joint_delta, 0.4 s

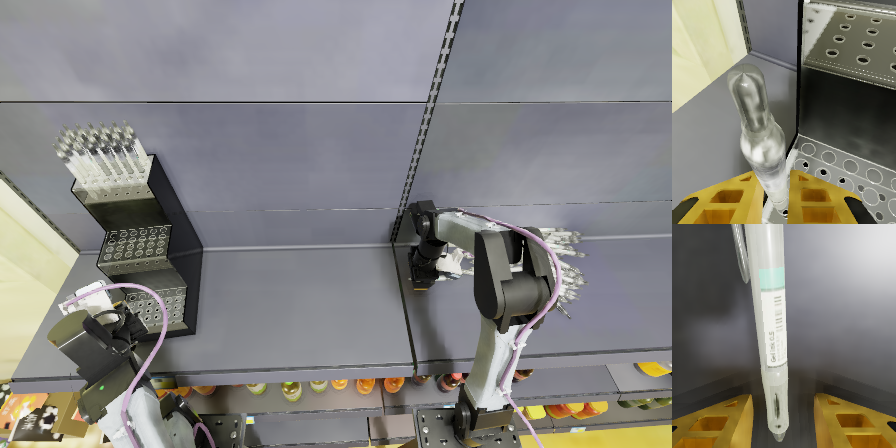R joints 7 115 75 -51 0 97, 351 -240 12, -2 0 -100, -100 2 2, 26. L joints 44 32 17 -12 10 6, 206 441 156, 75 49 -43, 54 -84 -2, 10. Camera -86 13 805, 62 -4 -78, -3 -100 3

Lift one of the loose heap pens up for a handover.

R501505503504505491474 L500500500500500500490
